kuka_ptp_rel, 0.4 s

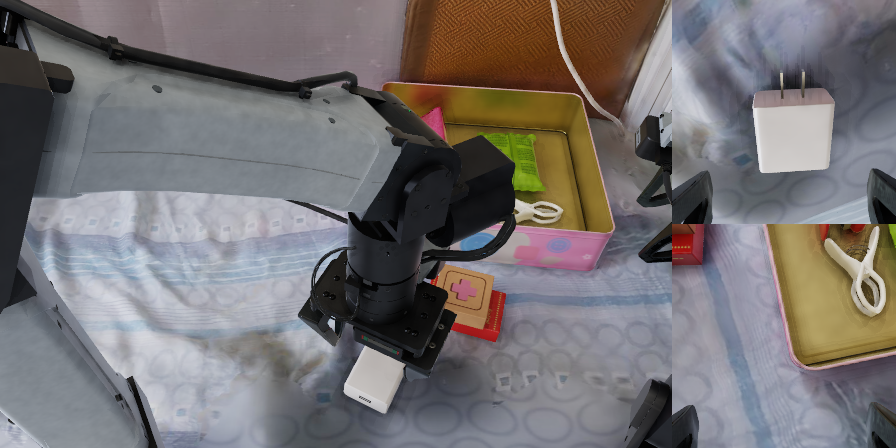R joints -36 92 64 -72 -31 -109, 242 -297 105, 18 50 -85, 94 -34 0, 81. L joints -62 88 58 -61 0 -33, 118 8 70, 0 0 -100, -49 -87 0, 77. Camera -156 51 548, 67 -2 -74, -2 -100 0

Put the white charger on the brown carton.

R: GRIP(81.4)
L: PTP_REL {A1 0.01, A2 2.24, A3 -3.54, A4 5.73, A5 0.06, A6 -0.33}
L: GRIP(75.7)
